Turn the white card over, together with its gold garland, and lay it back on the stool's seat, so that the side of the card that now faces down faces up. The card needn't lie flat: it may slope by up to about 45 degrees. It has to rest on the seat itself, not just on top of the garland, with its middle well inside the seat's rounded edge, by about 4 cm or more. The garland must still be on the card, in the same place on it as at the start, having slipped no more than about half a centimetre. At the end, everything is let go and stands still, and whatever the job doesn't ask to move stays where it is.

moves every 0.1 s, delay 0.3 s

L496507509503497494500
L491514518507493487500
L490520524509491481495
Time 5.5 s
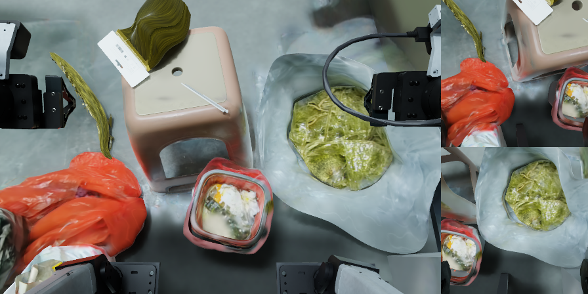C571 R566606308501589545600499501098 L429606308502589545600499497098

L494519523509491478495
L499517523510492476491
L500517524511492475493
L501518523511492474490
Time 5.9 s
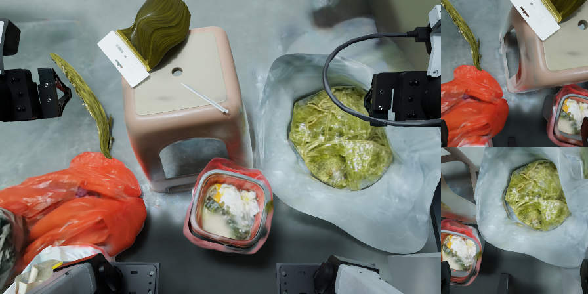C571 R566606308501589545600499501098 L424613315507585553599488506094

L502518523510492473493
L503517523510492473489
L503518524509492473492
L504521523508491472488
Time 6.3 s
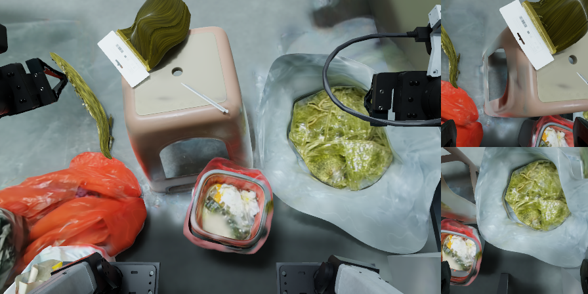C571 R566606308501589545600499501098 L421620324517574565593466513081

L503522523507491472491
L504522521507491471488
L503522521506491471492
L504524520505491471489
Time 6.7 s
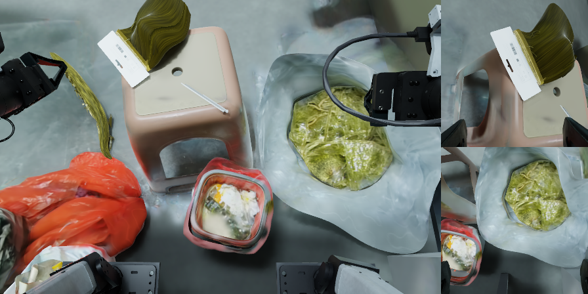C571 R566606308501589545600499501098 L419626334524559577582445516065

L504525520505491471492
L505526520504491470490
L507528520503492470494
L508529520503492470493
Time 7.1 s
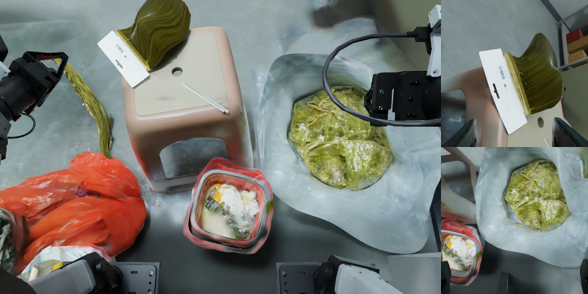C571 R566606308501589545600499501098 L417631343527541587566427514051

L511529521503492470500
L510530521502491470500
L507531522502490471500
L504530521501490473500
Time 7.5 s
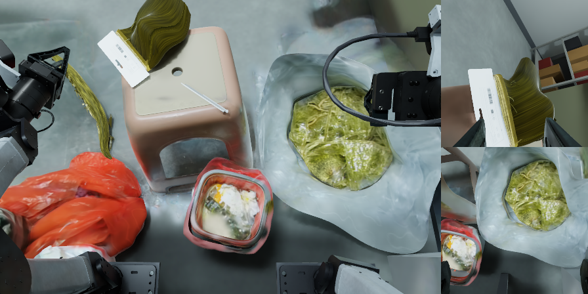C571 R566606308501589545600499501098 L418637351527522594546411508041

L503528518500490476500
L502523515500491480500
L500515510500493486500
L499513509500494488500
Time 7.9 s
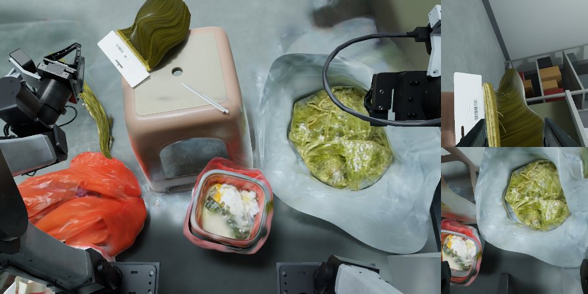C571 R566606308501589545600499501098 L420645358523509597522403503041

L500508509502495491500
L502508510502496492500
L502507510502496493500
L500504511503496493500
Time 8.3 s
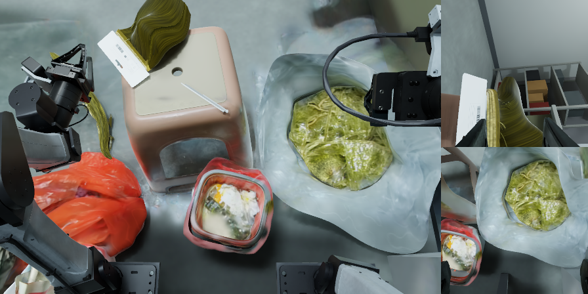C571 R566606308501589545600499501098 L420649361517504598510400503041

L500502512504496494500
L500501513504496494500
L500498511503497496500
L499496508503498498500
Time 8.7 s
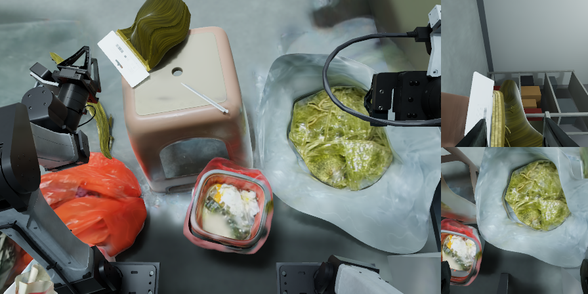C571 R566606308501589545600499501098 L421653363514502599502400502041

L499493507503499500500
L500494507
L500495506
L500495506
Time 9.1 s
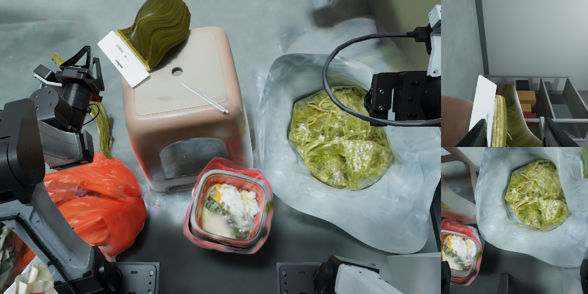C571 R566606308501589545600499501098 L421654364512501599499400501041

L501496504
L501498503
L501499502
hold
